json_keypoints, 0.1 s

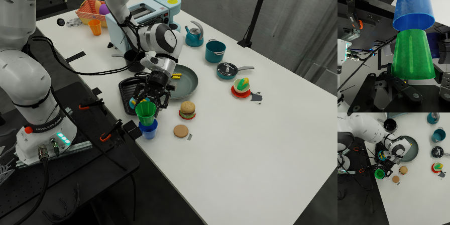R 290 -199 163, -80 -46 -39, 50 -87 0, 78. Camera 44 -638 791, 39 48 -78, 78 -63 0
{"arm": {"points": [386.1, -144.6, 209.1, 265.5, -156.8, 163.1, 314.1, -242.0, 162.7]}}

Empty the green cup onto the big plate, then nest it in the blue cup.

{"arm": {"points": [387.9, -147.8, 191.3, 277.3, -177.2, 145.1, 306.0, -227.6, 144.9]}}
